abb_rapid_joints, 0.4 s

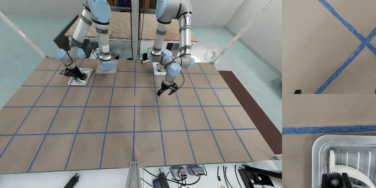R joints 27 -102 145 -134 -89 -62, 251 -578 63, 0 0 -100, -2 -100 0, 21. L joints -88 -94 -118 -58 90 -41, 467 258 133, 0 0 -100, 68 -73 0, 88. Camera 866 9 805, -50 7 -86, 3 100 6
T_ROB_R: MoveAbsJ [26.6,-102.2,145.2,-133.5,-89.3,-62.2], vmax, fine, tool0;
T_ROB_R: g_MoveTo 21.2;
T_ROB_L: MoveAbsJ [-88.1,-93.8,-118.2,-57.7,90.0,-41.1], vmax, fine, tool0;
T_ROB_L: g_MoveTo 87.7;

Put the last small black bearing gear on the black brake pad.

T_ROB_R: MoveAbsJ [6.4,-111.1,151.9,-131.0,-89.2,-80.4], vmax, fine, tool0;
T_ROB_R: g_MoveTo 0.0;
T_ROB_L: g_MoveTo 88.3;
